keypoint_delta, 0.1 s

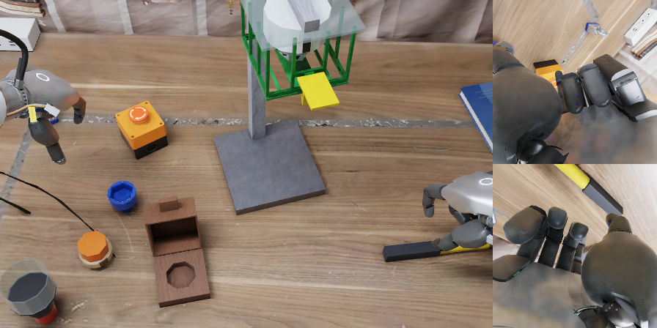R 288 796 475, -16 98 10, 4 10 -99, 40, tips -52 -134 240, -50 -185 240, -11 -127 172, 11 -127 167, 23 -134 139. L -319 729 611, -32 95 7, 14 -3 99, 71, tips -83 125 220, -83 211 220, -32 148 127, -13 150 125, 2 166 111. Camera 892, -2 80 61, 100 2 0

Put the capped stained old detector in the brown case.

R500500500500499505500500496t500500500i500500500m500500500r500500500 L490485470494491516480496509t500500500i500500500m500500500r500500500
